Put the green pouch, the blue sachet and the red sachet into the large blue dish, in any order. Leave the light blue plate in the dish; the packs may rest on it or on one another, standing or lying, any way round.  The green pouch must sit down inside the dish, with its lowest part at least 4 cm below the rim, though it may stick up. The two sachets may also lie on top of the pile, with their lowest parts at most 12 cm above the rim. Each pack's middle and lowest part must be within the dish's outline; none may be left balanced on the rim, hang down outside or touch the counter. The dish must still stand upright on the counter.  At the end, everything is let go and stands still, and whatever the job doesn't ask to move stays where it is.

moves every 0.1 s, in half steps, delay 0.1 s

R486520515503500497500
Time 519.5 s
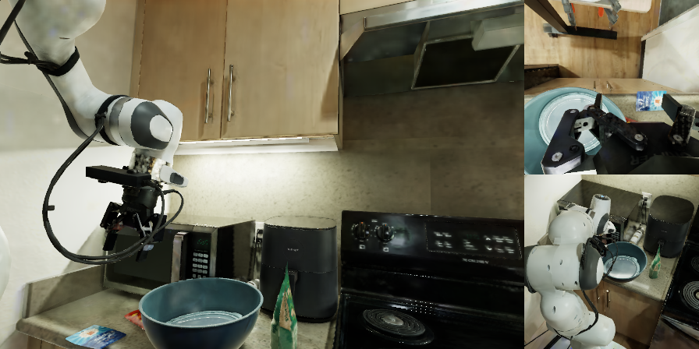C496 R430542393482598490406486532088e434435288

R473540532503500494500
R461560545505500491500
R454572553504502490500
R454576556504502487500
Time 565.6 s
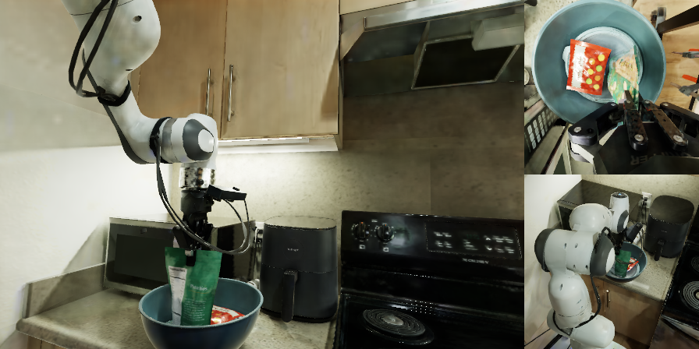C496 R464548408500600497466497406010e440436302

R493510502507494501530
R494510500507494501521
R494510500507494501511
R494510500507494501500
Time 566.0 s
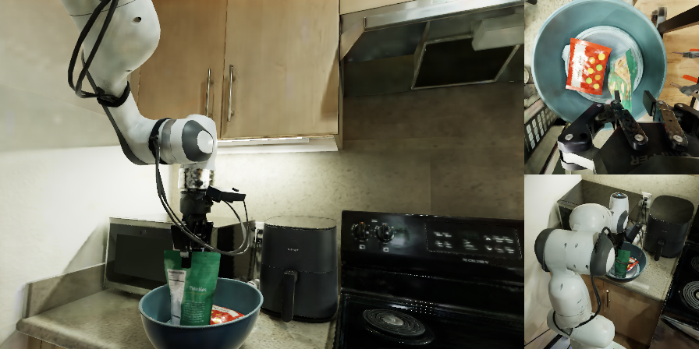C496 R464548409500600498467498406041e440436302

R493508496507496501500
R494506495
R495500493
R497496494
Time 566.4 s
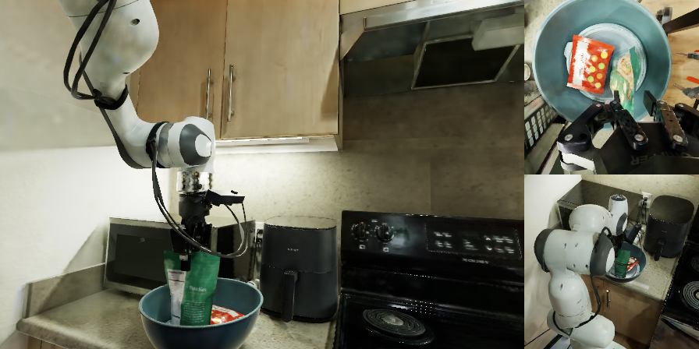C496 R463550409500600500469500405041e439436301

R501494496
R501496499
hold
hold
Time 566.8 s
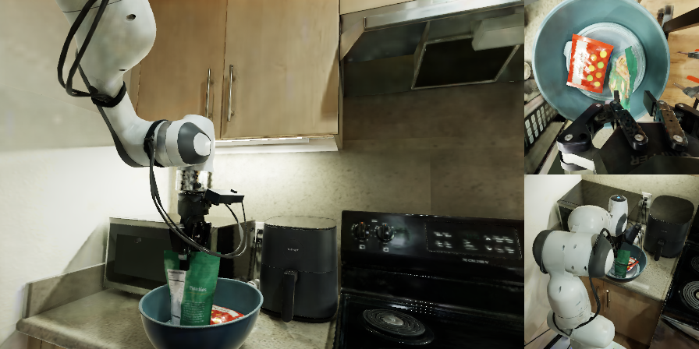C496 R463549408500600501469501405041e439436300

hold
hold
hold
R500466503497500500530
R500432500497500500530
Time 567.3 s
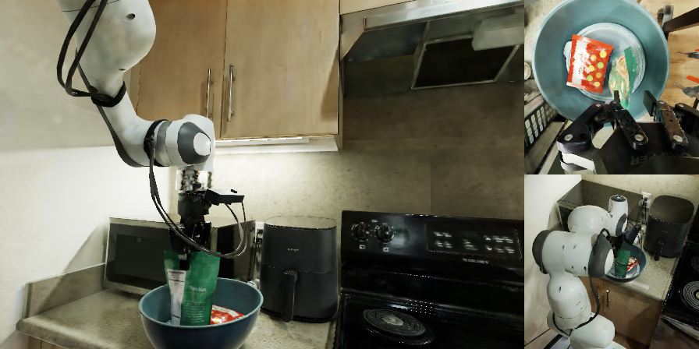C496 R463548409500600501469501405044e439436299

R497400492497500500540
R494378480497500500534
R487372464497500500524
R483376451496500502514
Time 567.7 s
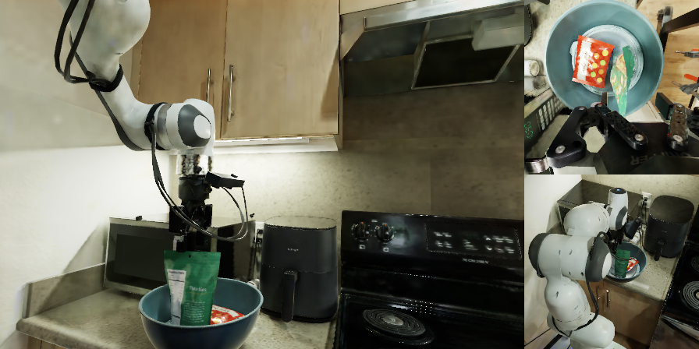C496 R462535408501600502469502405083e437435294

R486414460496500502505
R490448472
R494478483493500502500
R497496489493500502500
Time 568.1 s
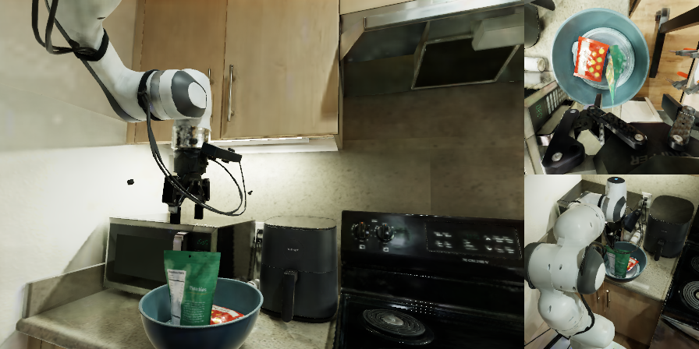C496 R461524404501600503469503405088e435435286

R497500492493500502500
R498500493493500502500
R498498496493500502500
hold
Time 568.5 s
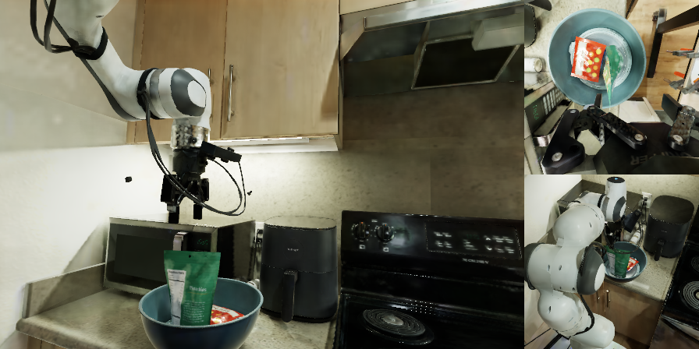C496 R461524402500600501469501405088e435435286

R500496506
R502496507
R500498506
hold
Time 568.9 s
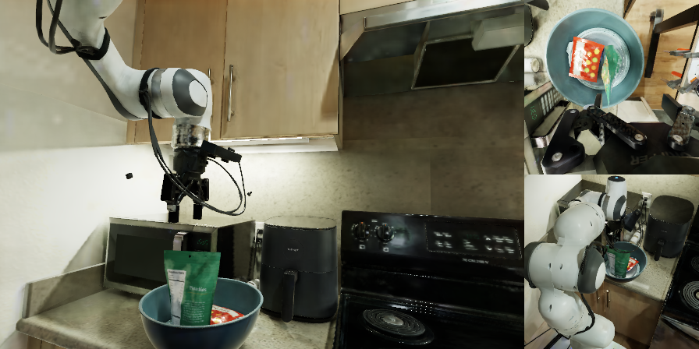C496 R461524403500600500469500405088e435435287

hold
hold
hold
hold
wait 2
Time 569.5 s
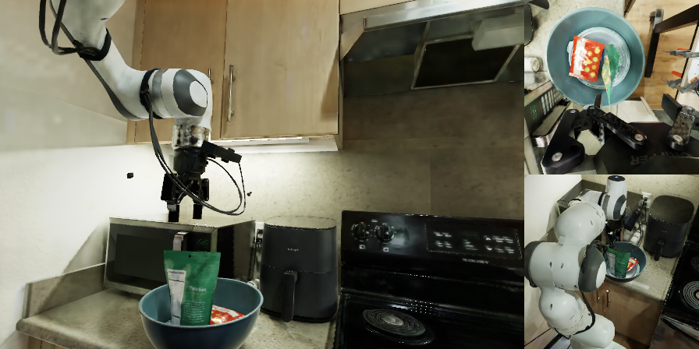C496 R460524403500600500469499405088e435435288

hold
hold
hold
hold
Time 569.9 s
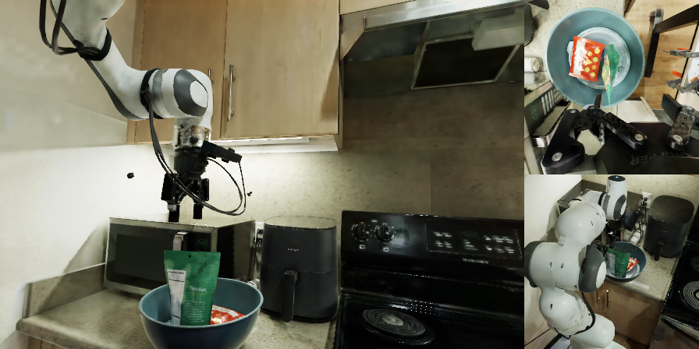C496 R460524403500600500469499405088e436435288

hold
hold
hold
hold
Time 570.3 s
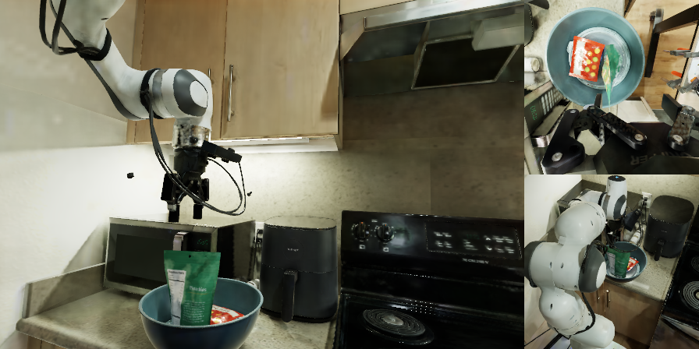C496 R460524403500600500469499405088e436435288

hold
hold
hold
hold
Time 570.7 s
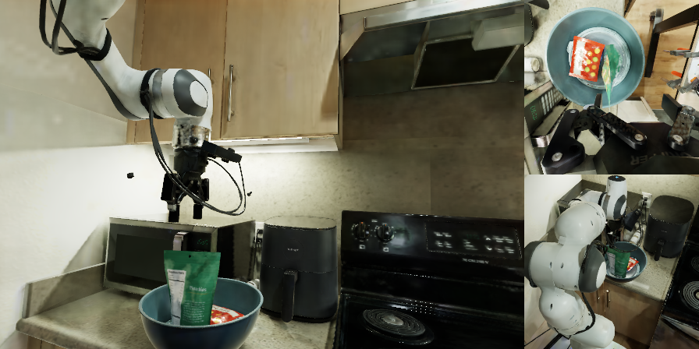C496 R460524403500600500469499405088e436435288

done
